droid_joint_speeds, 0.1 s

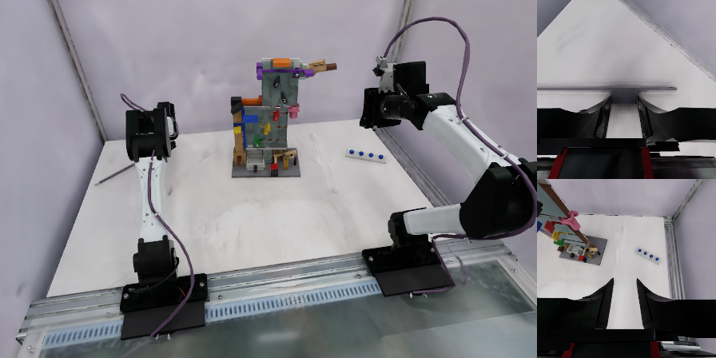R joints 4 49 55 -32 0 1, 287 -288 272, 90 5 -44, 5 -100 -1, 43. L joints 0 142 108 -11 -30 -28, 605 377 19, 61 51 -61, 65 -76 1, 49. Camera -472 137 727, 76 -14 -63, -17 -98 0

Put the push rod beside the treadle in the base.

[0.32, 0.05, -0.11, 0.34, -0.18, 0.22, 0.64, -0.02, -0.13, -0.02, -0.21, 0.10, -0.07, 0.92]
